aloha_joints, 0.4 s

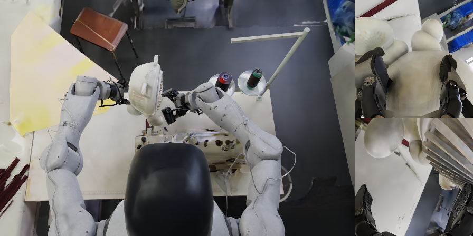R joints -18 -70 4 -54 -97 -42 -21, 528 12 148, 12 70 -70, 77 39 51, 120. L joints 23 -66 -29 -37 -61 49 -38, 591 171 160, 25 -62 -75, 90 -14 41, 73. Camera 62 -28 1394, 31 0 -95, -2 -100 0
[0.408, -1.147, -0.502, -0.642, -1.069, 0.861, -0.655, 0.60, -0.310, -1.222, 0.078, -0.940, -1.700, -0.726, -0.368, 1.00]

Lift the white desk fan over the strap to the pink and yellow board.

[0.398, -1.032, -0.480, -0.702, -1.049, 0.868, -0.753, 0.59, -0.275, -1.343, 0.042, -0.929, -1.609, -0.730, -0.260, 1.00]
